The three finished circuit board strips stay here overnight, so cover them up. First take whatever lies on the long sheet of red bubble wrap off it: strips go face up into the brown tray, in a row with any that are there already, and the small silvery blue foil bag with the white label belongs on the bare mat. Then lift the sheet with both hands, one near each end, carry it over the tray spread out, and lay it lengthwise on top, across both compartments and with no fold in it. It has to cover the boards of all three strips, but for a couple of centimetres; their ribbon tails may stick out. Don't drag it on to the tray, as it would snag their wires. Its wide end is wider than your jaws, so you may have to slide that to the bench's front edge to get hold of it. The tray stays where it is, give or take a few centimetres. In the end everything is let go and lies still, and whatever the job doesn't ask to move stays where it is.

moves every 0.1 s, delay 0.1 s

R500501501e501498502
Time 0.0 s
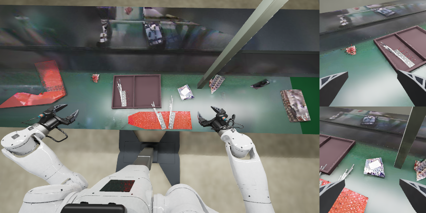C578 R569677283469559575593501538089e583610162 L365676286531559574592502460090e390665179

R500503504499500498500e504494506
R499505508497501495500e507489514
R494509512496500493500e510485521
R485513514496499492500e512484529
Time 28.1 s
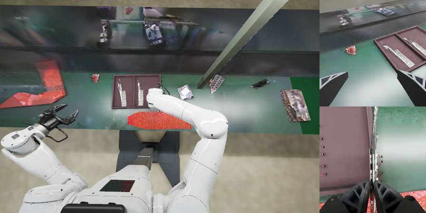C578 R497716305509598517600491496005e547614255 L365676286531559574592502460090e390665179

R476502525501497491496
R476502524501497491496
R478502523501498491496
R486502514501499494496
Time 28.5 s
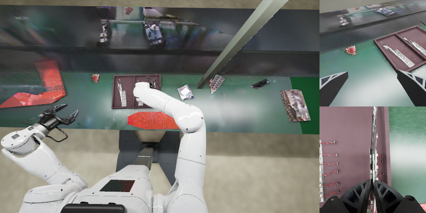C578 R487716315521596520598478500005e529617260 L365676286531559574592502460090e390665179

R490506511501499495496
R493509511500499495496
R492507507500499496496
R497509503
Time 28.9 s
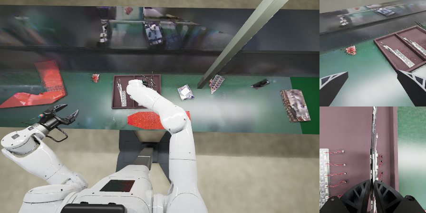C578 R483718320527594520596472502005e516620260 L365676286531559574592502460090e390665179

R500511501
R501511500
R501509500
R501508500
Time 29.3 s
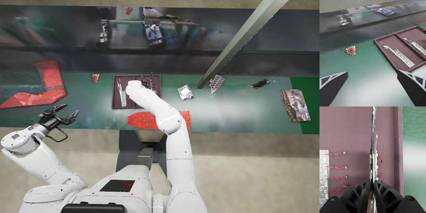C578 R482722321528594521596471502005e512623259 L365676286531559574592502460090e390665179

R501505500
R500505500
R500506500
R501505499
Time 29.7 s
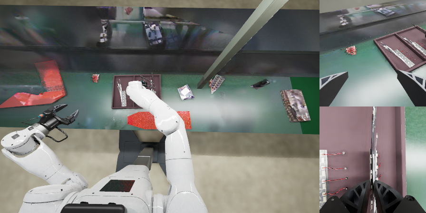C578 R482724321528594521596471502005e511624259 L365676286531559574592502460090e390665179

R501503499
R501504500
R501503500
hold
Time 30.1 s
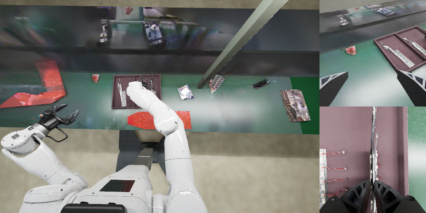C578 R482725321528594521596471502004e510625258 L365676286531559574592502460090e390665179

hold
hold
R500502500500500500514
R500504500500500500507
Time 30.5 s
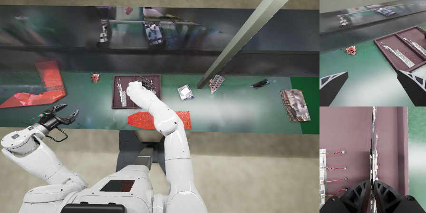C578 R482726321528594521596471502006e510625258 L365676286531559574592502460090e390665179

R501503499500500500532
R501501499500500500527
R500500500500500500515
hold
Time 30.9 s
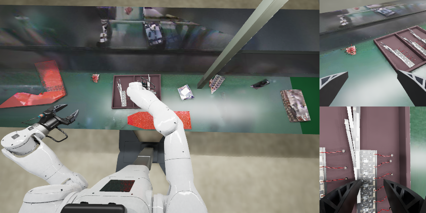C578 R482726320528594521596471502038e510626258 L365676286531559574592502460090e390665179

hold
hold
hold
R498494499
R497489498
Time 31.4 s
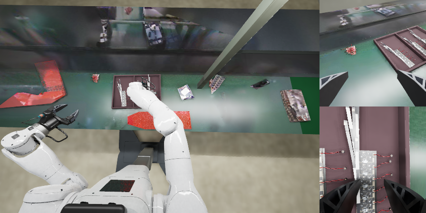C578 R482726320528594521596471502039e510625258 L365676286531559574592502460090e390665179

R497481499
R499475500
R500483501
R500495500
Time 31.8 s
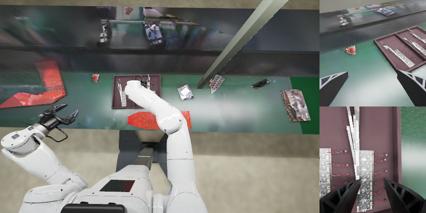C578 R481719320528594521596471502039e513621260 L365676286531559574592502460090e390665179

hold
hold
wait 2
R509500489504503505500
R518499477507505509500
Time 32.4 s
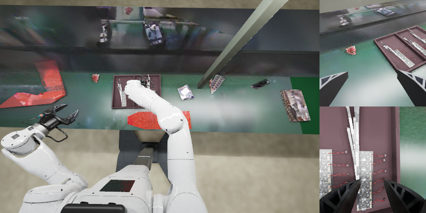C578 R482718319527594522596472500039e517620260 L365676286531559574592502460090e390665179

R522499475505504509500
R519499475505504509500
R520499474507505510500
R520499475506504509500
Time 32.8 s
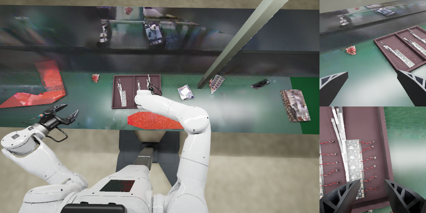C578 R490718310516594530599486490039e538617258 L365676286531559574592502460090e390665179

R520500474506504509500
R521499473507505511500
R521500474505504509500
R521501473505505509500
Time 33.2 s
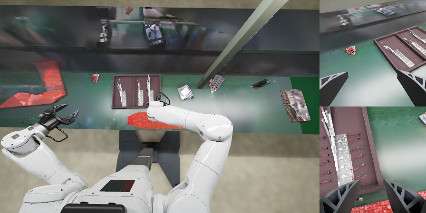C578 R498717300505592539599502483039e557616249 L365676286531559574592502460090e390665179

R520500472507505511500
R521502472506505509500
R521501473505505509500
R521500472506505510500
